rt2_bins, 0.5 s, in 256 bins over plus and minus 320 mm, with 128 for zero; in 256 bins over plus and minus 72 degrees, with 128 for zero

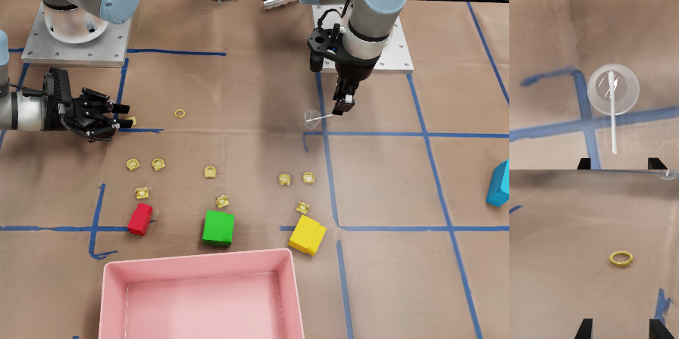R 291 -216 25, -27 87 -42, 96 29 0, 36. L 294 256 85, 0 -2 -100, -99 16 -1, 36. Camera 866 16 804, -49 6 -87, 2 100 6

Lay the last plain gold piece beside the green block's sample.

0 127 130 131 94 118 130 149 128 128 128 128 128 128 152
